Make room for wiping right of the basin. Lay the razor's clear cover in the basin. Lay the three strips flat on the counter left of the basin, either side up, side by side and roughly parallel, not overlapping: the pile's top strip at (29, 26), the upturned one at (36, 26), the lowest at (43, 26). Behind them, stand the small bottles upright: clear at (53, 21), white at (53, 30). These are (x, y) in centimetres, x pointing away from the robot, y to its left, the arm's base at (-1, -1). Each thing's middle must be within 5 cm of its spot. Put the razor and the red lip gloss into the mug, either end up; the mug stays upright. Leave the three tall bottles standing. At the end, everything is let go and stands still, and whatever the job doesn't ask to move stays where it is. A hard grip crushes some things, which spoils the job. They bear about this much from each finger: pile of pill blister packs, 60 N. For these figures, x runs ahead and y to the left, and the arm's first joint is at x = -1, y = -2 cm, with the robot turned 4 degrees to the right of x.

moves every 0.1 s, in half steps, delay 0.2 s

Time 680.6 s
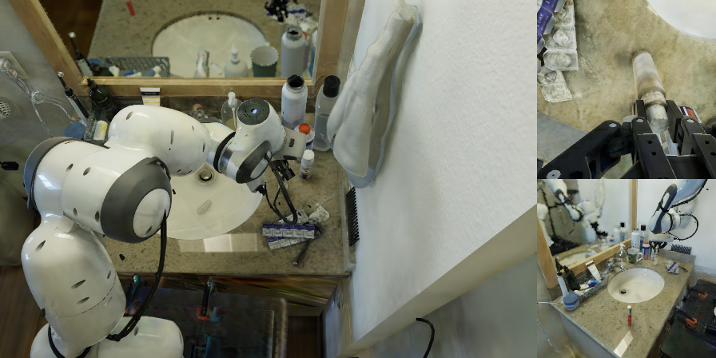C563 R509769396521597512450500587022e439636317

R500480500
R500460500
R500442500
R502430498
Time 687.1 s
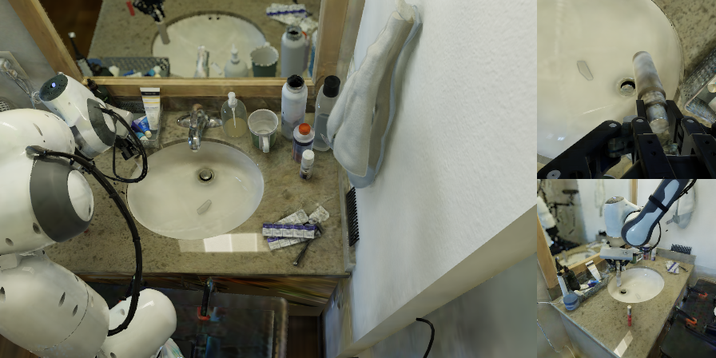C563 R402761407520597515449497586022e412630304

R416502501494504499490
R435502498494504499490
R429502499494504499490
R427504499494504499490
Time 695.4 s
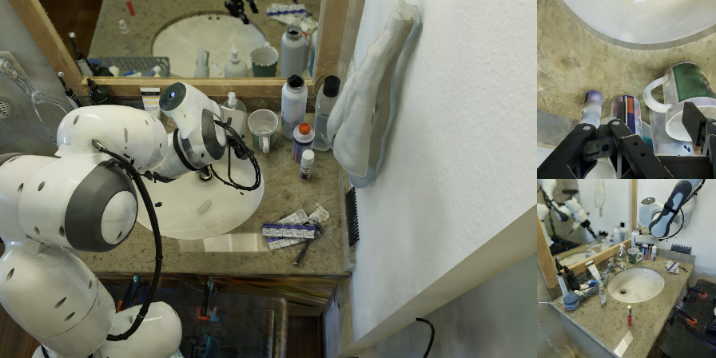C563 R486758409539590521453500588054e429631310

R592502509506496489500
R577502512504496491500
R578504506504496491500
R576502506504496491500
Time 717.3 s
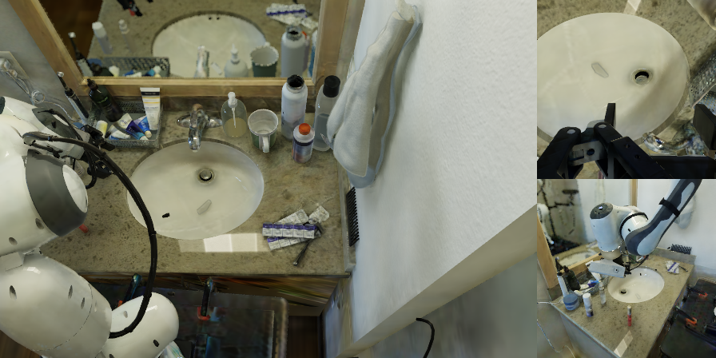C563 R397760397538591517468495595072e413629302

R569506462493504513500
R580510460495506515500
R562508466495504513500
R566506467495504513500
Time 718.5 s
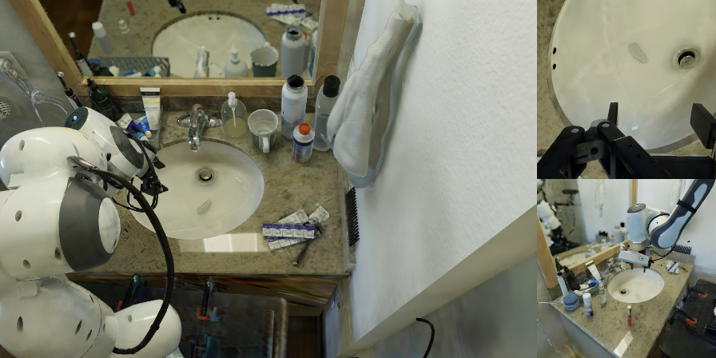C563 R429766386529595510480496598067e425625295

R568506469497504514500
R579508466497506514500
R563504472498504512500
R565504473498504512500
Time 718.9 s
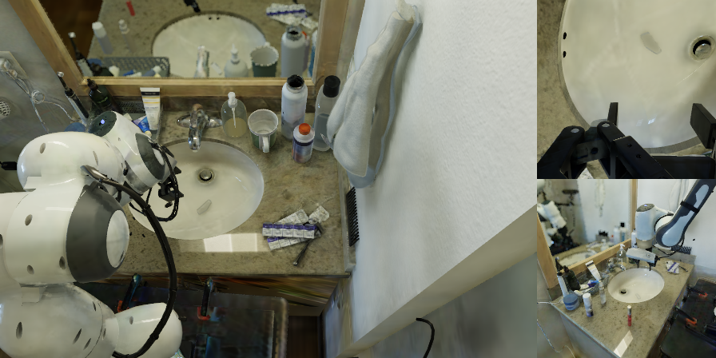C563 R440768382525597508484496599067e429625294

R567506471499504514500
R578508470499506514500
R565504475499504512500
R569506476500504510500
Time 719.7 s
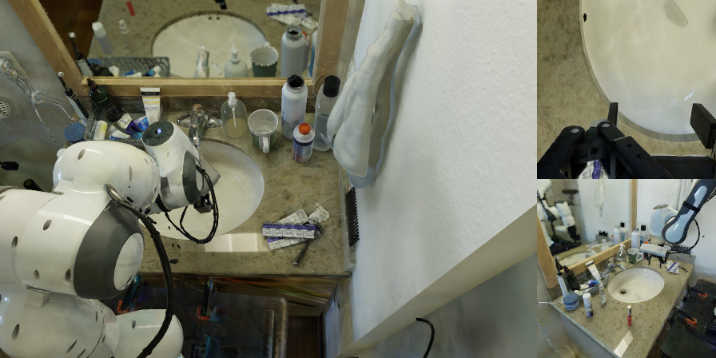C563 R461771375516599504493497600067e434624293

R574516479498504510500
R587520476498506510500
R573518483498504508500
R579518484499504506500
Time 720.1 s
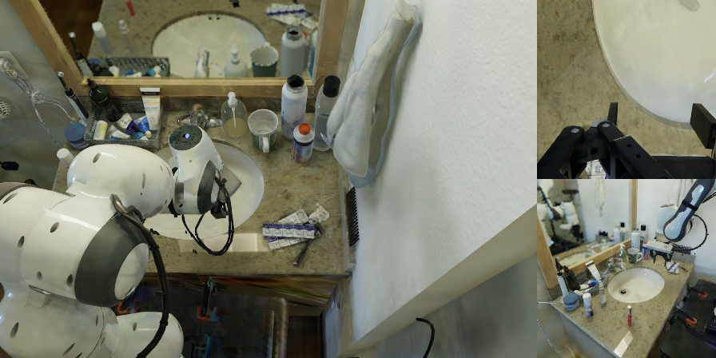C563 R471772371512599503497497600067e436625293

R583518487498504508500
R595520485498506508500
R580516490499504506500
R582518489497504505500
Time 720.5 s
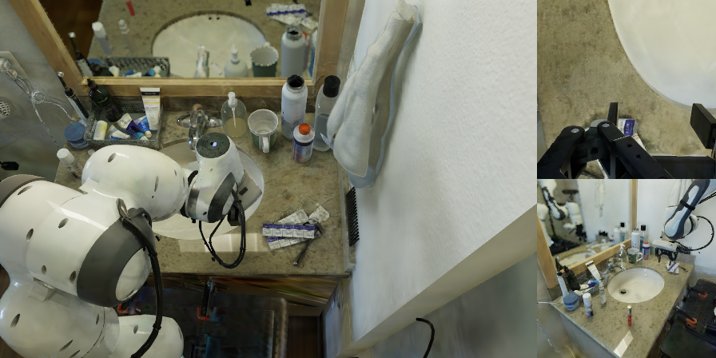C563 R481774367507600502501498600067e438625295

R576518490497502505500
R575518491496502507500
R570518490496502507500
R552516495496502507500
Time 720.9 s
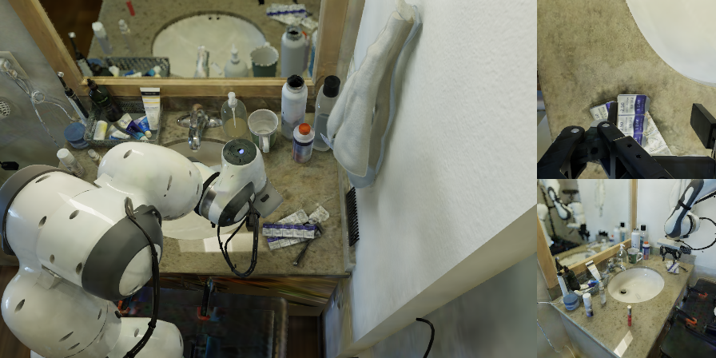C563 R492775364506600502504497600067e440627298

R541514499496500507500
R533512501496500507500
R528512502496500507500
R526510501496500507500
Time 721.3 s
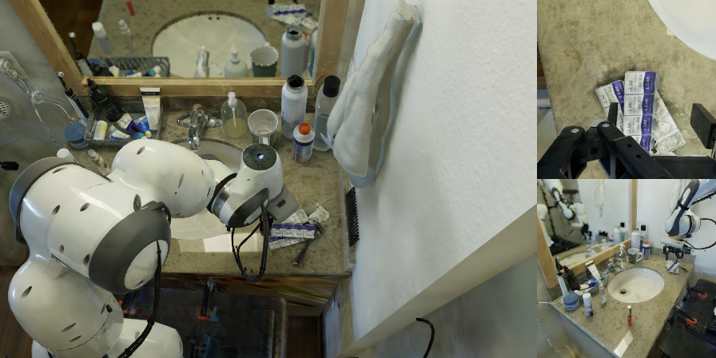C563 R499776362504600502507498600067e442628301

R526510501496500507500
R526510501498498508500
R526510501498498508500
R522510503499498506500
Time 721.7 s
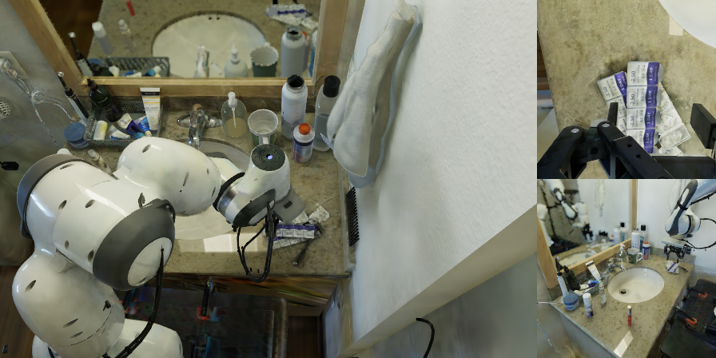C563 R502777361503600501508499600067e443629302

R516508503499498506500
R509508506499498506500
R505506507499498506500
R505506507499498506500
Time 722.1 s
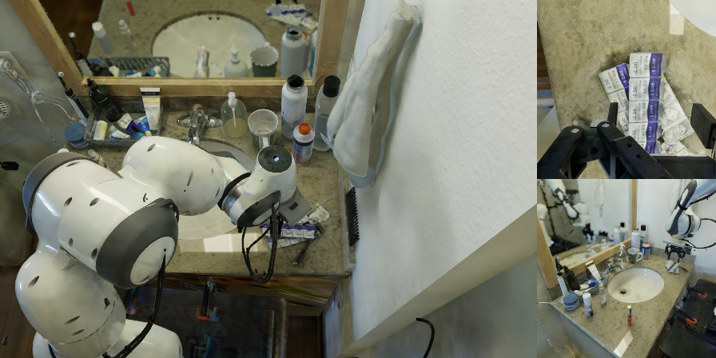C563 R504777361503600501508499600067e444629303

R505506507
R507506506
R505506503
R504504501
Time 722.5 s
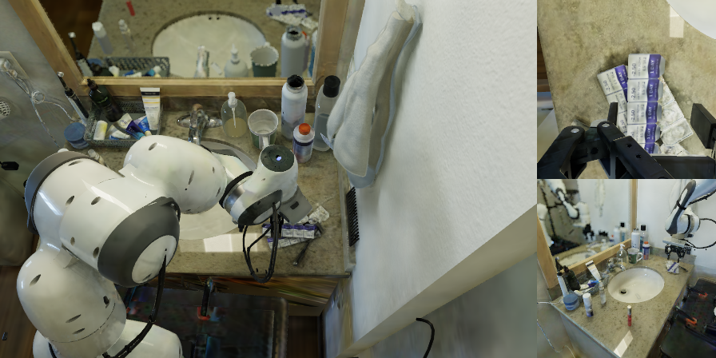C563 R504778361501600501508499600067e445630304

hold
hold
hold
hold
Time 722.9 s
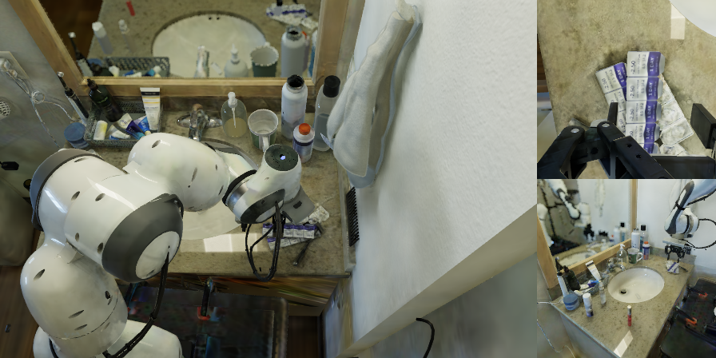C563 R505778361500600500507500600067e445631305

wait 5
R496522499
R496542499
R498550498
R505558497
R509556498
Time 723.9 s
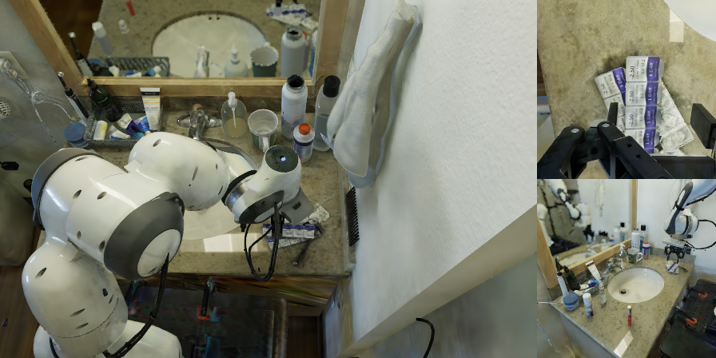C563 R503782361498600500508500600067e446632308

R512552501499498494500
R513544505499498494500
R513536505499498494500
R513528507
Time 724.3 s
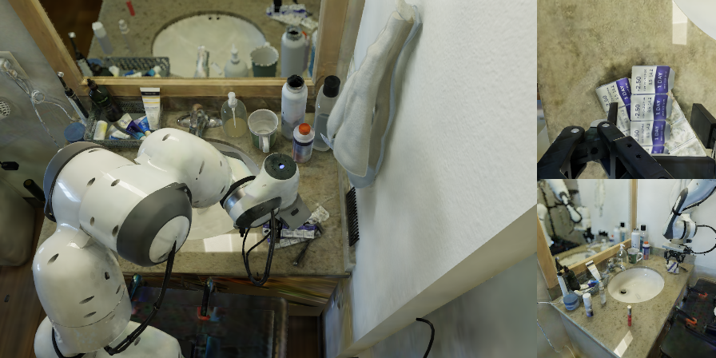C563 R503788360498600500507501600067e447634311

R513526505
R513526505
R513528505
R513524505
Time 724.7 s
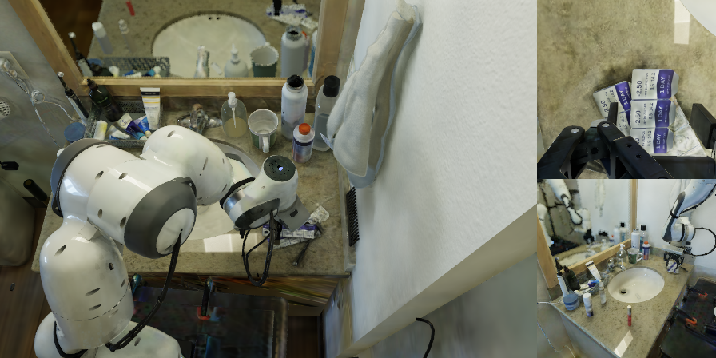C563 R503791361498600499507501600067e448636314

R513520505
R513514505
R511510504
R512508502
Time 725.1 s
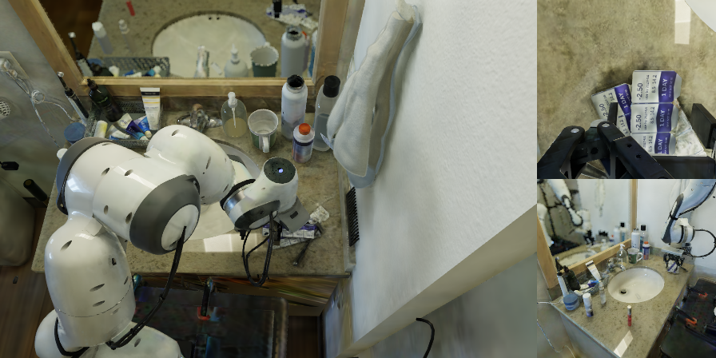C563 R503793361498600499507501600067e449638315

R512508502
R510508502
R506506501
R504504501
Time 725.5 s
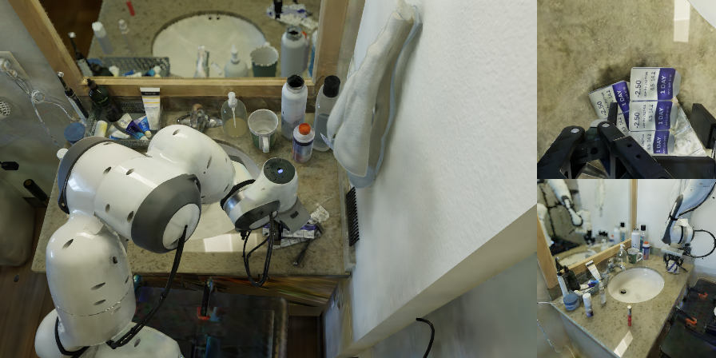C563 R504793361500600500507500600067e449638316

hold
hold
hold
hold
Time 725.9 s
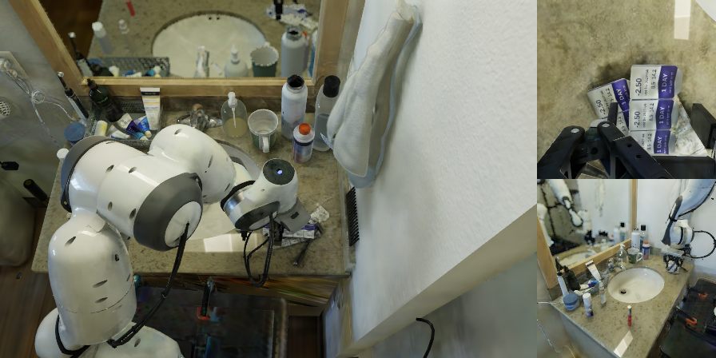C563 R505794361501600500507500600067e450639317

R498498500502500500460
R498498500502500502460
R498498500500500502460
R498498500500500500460
R498498500500500500460
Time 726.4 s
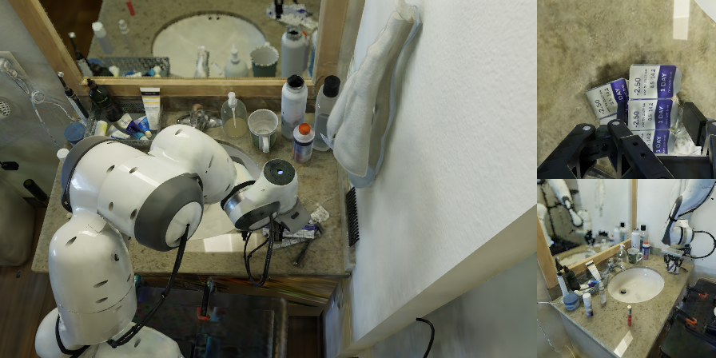C563 R505794361500600500507500600045e450639317

R496498499500500500460
R496498499500500500460
hold
hold
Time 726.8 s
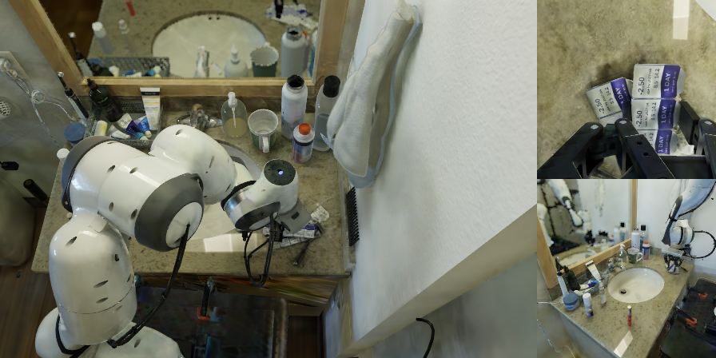C563 R505794361500600500507500600045e449638316

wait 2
R498478500
R498458498
R498438498
R495426495
R490440490
R486460487
R485478483
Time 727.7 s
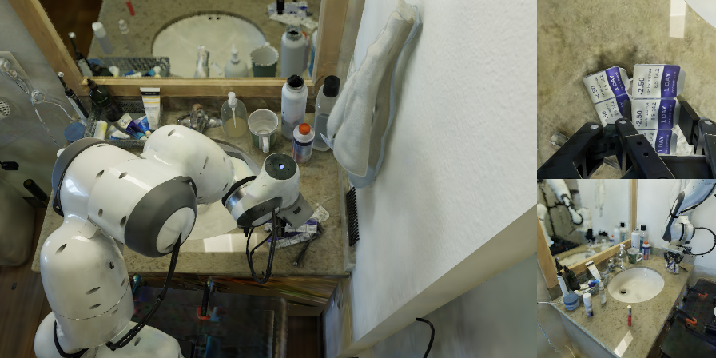C563 R506786363501600502505498600045e448635313

R487490483
R491494484496502501490
R493494486
R494494491
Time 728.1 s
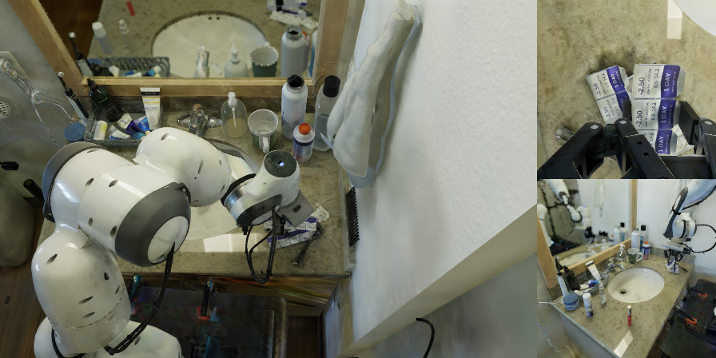C563 R505785362501600501506499600045e446634310

R495492495
R497494497
hold
hold
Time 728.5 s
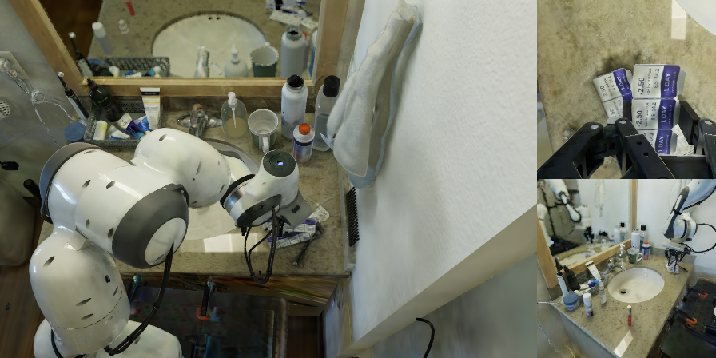C563 R504784361500600500506500600045e446633309

hold
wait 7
R476498499
R450492495
R422486494
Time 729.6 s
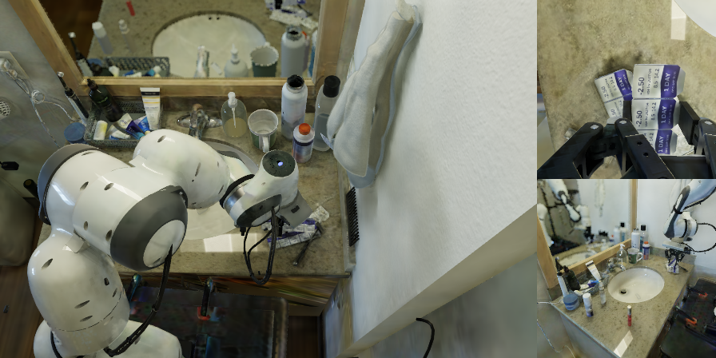C563 R504784361500600500506500600045e445632308

R406478492
R400472491
R426474491
R428474491
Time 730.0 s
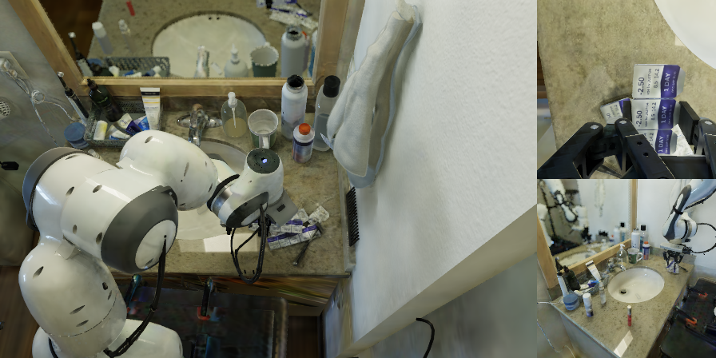C563 R492783360500600498505502600045e442630305

R427476489
R417474488504500499490
R428478493
R426476494506500499490
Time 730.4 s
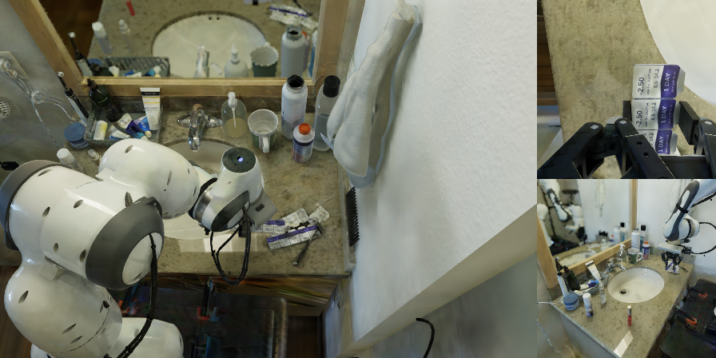C563 R480780358500600497505503600045e439627299

R422476494506502499490
R413474494506502499490
R427476497508502500490
R423476496508502502490
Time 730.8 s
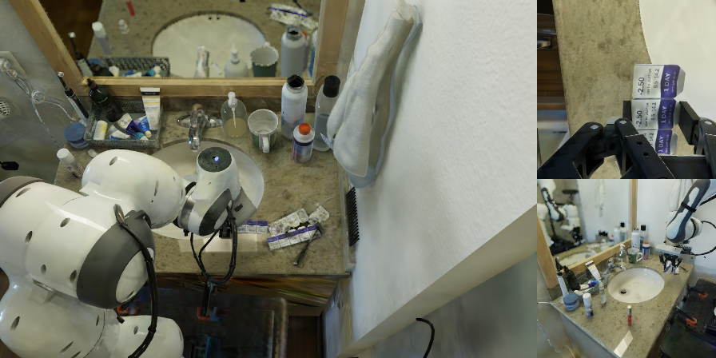C563 R467778357501600497504503600045e437624291

R419474497508502502490
R409474495506500501490
R423476496
R419476495
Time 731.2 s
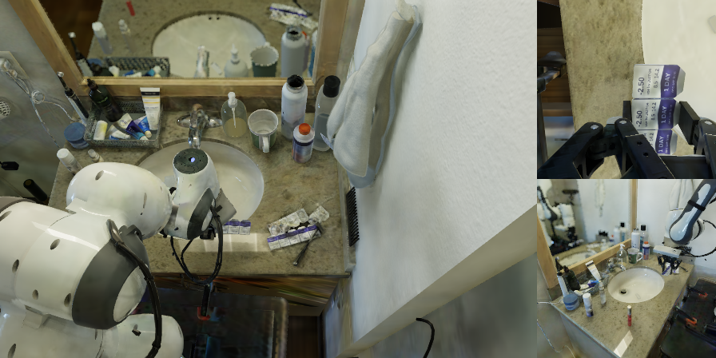C563 R455776356501600498504502600045e436623285

R418476493
R410474491
R426476492
R424476492
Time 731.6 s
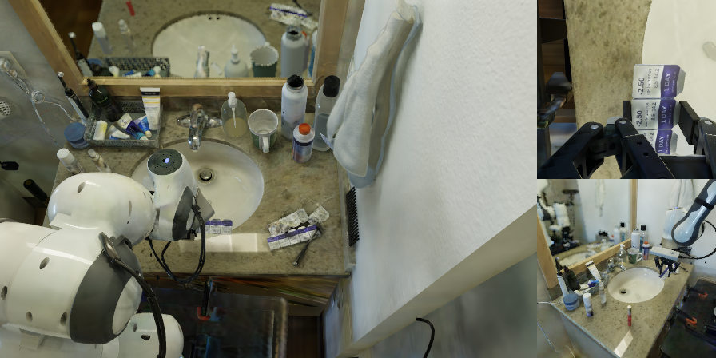C563 R445774355500600499504501600045e435622280

R420476491
R410474491
R424478492
R422476492
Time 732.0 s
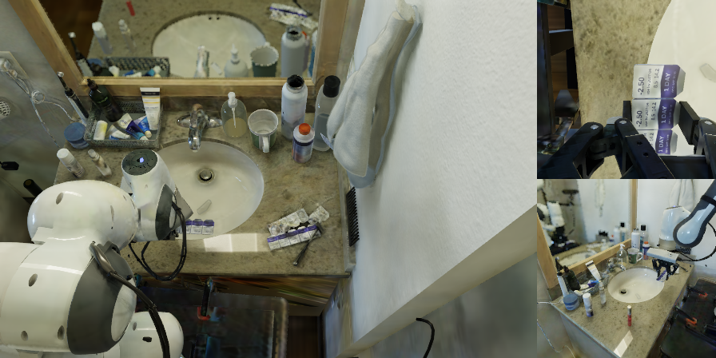C563 R433771354501600499503501600045e433621275

R418476491
R408476491
R420478491
R416478490501502504490
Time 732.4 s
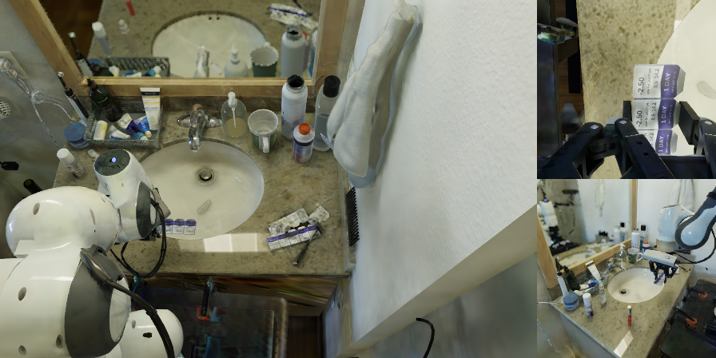C563 R420769353502600500502500600045e432621271

R414478490
R404476490
R420480493
R415478494
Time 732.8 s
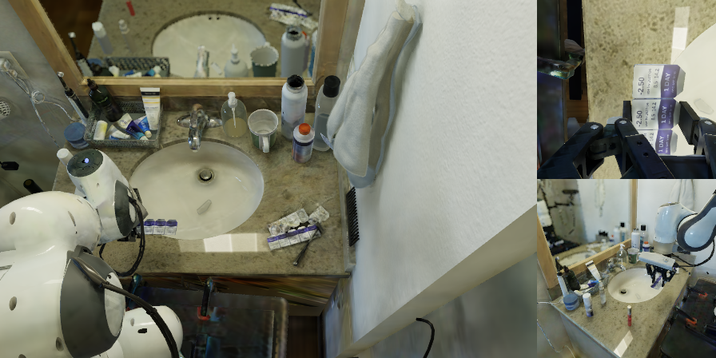C563 R410767351502600500502500600045e431621269

R413476498
R400474497
R414476500497502503490
R412478500
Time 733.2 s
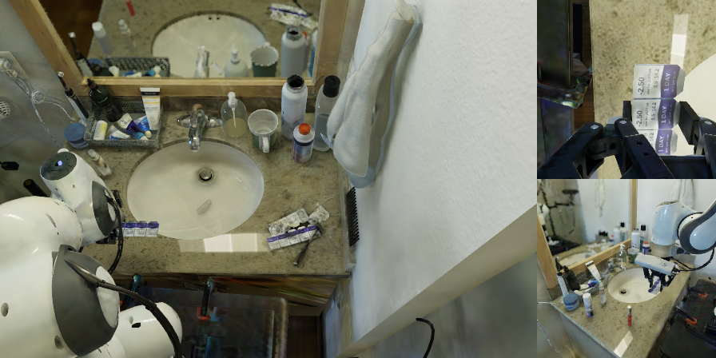C563 R397764349502600501502499600045e430621268

R408478499
R396478498
R411484497
R407486497
